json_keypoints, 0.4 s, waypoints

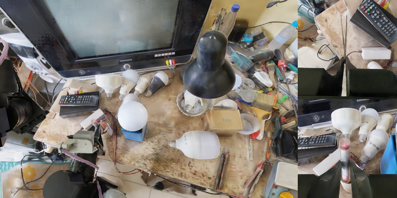R 250 213 134, 98 18 -5, 18 -98 -9, 14. L 231 354 217, 36 52 -78, 82 -58 -1, 2. Camera 145 10 628, 44 9 -89, 20 -98 0
{"right": {"points": [131.9, 190.9, 140.0, 246.7, 229.3, 135.7, 252.7, 196.1, 132.6]}, "left": {"points": [187.4, 292.0, 309.6, 240.0, 347.6, 216.5, 221.7, 360.5, 216.6]}}

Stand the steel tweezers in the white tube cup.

{"right": {"points": [130.4, 186.4, 112.0, 246.2, 218.8, 105.5, 249.9, 199.1, 104.7]}, "left": {"points": [187.4, 291.9, 309.3, 239.0, 348.4, 216.3, 222.7, 360.0, 216.5]}}
